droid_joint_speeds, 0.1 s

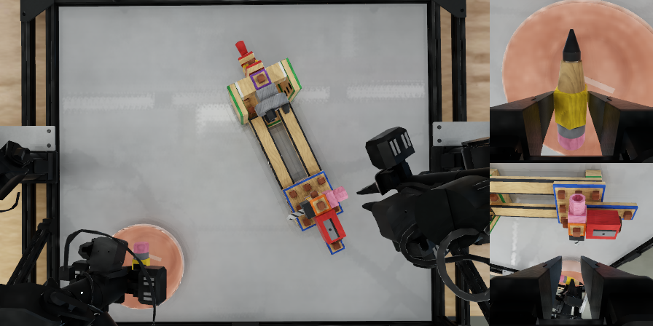R joints 12 64 64 -60 -1 -12, -57 -193 226, -12 47 -88, -92 -39 -9, 19. L joints -45 95 59 -43 -8 -134, -215 213 80, -3 -25 -97, 0 97 -25, 32. Camera -5 -6 716, 1 1 -100, -1 -100 -1

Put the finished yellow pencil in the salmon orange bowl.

[0.00, 0.00, 0.00, 0.00, 0.00, 0.00, 0.76, 0.00, 0.02, -0.04, 0.06, 0.00, 0.00, 1.00]
